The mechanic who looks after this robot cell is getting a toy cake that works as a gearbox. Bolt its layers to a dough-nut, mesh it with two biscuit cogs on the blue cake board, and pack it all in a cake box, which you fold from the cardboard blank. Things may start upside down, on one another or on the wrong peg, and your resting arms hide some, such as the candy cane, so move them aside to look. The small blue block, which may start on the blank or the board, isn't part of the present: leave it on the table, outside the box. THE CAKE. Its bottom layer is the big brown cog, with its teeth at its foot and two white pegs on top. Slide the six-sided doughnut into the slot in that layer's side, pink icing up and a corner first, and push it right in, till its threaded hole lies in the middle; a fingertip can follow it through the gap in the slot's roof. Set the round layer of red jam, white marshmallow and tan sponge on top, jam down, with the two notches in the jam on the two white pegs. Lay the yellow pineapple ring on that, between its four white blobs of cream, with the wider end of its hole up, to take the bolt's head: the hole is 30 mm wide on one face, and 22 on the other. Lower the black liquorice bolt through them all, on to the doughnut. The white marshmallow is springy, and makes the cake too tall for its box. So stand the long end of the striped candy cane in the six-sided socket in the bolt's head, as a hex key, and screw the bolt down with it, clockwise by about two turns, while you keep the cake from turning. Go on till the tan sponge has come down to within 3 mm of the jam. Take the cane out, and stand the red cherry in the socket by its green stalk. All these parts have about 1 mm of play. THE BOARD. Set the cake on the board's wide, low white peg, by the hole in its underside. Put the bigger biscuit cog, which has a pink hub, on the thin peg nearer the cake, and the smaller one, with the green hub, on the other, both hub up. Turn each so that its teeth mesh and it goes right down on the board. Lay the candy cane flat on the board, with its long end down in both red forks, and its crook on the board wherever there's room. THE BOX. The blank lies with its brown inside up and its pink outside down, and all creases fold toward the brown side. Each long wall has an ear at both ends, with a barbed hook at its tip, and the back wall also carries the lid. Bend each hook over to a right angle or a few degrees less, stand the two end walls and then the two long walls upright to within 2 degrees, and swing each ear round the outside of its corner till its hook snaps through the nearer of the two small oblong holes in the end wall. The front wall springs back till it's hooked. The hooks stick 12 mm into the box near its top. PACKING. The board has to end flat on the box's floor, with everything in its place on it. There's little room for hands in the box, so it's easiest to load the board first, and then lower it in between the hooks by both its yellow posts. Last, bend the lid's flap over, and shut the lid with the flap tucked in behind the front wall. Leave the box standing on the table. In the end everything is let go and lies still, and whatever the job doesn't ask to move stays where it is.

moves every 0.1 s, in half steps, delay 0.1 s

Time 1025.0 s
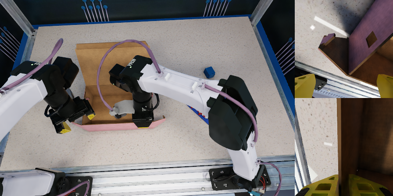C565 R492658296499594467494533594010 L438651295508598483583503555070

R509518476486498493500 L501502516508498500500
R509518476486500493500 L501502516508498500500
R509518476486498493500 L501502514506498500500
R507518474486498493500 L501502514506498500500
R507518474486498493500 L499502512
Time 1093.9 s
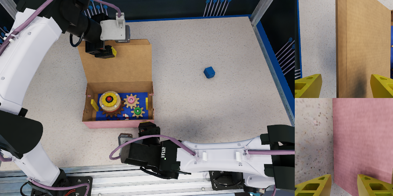C565 R492663294474570566497431572029 L469616352541584535502538407055

L498498504
hold
hold
hold
hold
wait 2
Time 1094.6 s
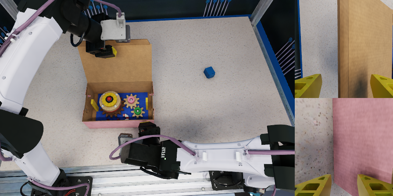C565 R492663294474570566497431572029 L469616353541584536502538408055

hold
hold
L500498500502500498460
L500498500502500498460
L500498500502500498464
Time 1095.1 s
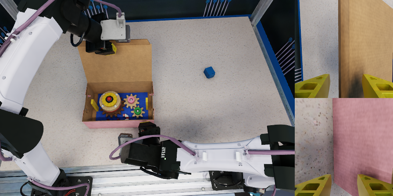C565 R492663294474570566497431572029 L469616353540584536503539408026

L500498496500500500484
L498500494
L498498496
L498498496
L498498496
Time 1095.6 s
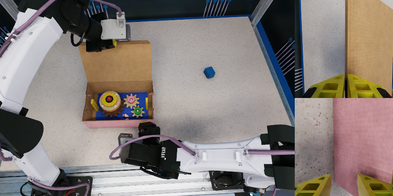C565 R492663294474570566497431572029 L470616353540584537503539408002

L498498496
L498498496
L498500492514502499499
L499502488528502501499
L499500484538502500499
L499498484540502500499
L499500490540502500499
L497502490540502502499
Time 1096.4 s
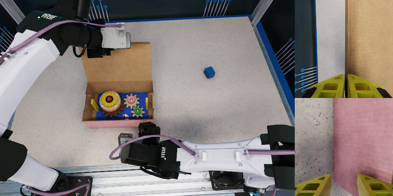C565 R492663294474570566497431572029 L470616353540574554503557418002

L497502490540502502499
L497502490542500502499
L498502492542500502499
L498502492542502502499
L498502492542502502499
